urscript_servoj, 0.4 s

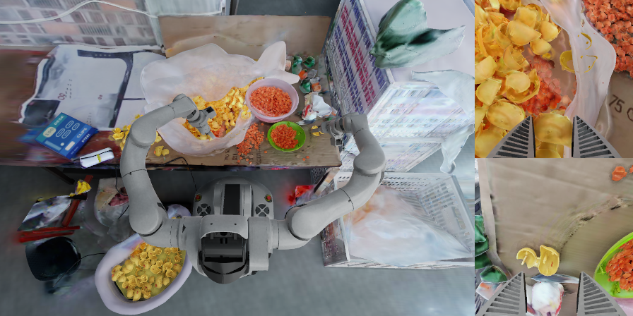R joints 25 -64 -134 -69 -88 37 -16, 655 -489 94, 49 9 -87, -22 98 -2, 71. L joints -17 25 127 -67 -87 45 -24, 644 130 58, 20 -22 -96, -79 -61 -3, 52. Camera -143 -42 1268, 46 1 -89, 2 -100 0
servoj([0.4297, -1.1224, -2.3358, -1.1977, -1.5405, 0.6427, -0.2863]) # right
rq_move(104) # right
servoj([-0.3035, 0.4447, 2.2120, -1.1760, -1.5139, 0.7801, -0.4180]) # left
rq_move(145) # left

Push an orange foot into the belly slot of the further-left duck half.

servoj([0.4394, -1.1231, -2.3404, -1.2034, -1.5484, 0.6491, -0.2909]) # right
rq_move(107) # right
servoj([-0.3046, 0.4412, 2.2120, -1.1690, -1.5135, 0.7810, -0.4242]) # left
rq_move(166) # left
